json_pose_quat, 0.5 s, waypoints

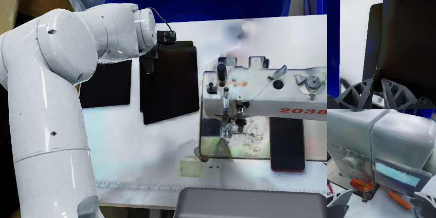R 259 -403 168, 75 32 -58, 40 -92 2, 79. L 586 265 45, 41 6 -91, -90 -13 -42, 9. Camera 3 -1 941, 40 21 -89, 10 -98 -19
{"right": {"position": [0.259, -0.403, 0.168], "rotation": [0.085, -0.869, -0.187, -0.450], "gripper": 0.079}, "left": {"position": [0.586, 0.265, 0.045], "rotation": [0.161, -0.739, 0.639, -0.139], "gripper": 0.009}}

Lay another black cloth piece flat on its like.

{"left": {"position": [0.625, 0.268, 0.028], "rotation": [0.164, -0.738, 0.639, -0.141], "gripper": 0.000}}
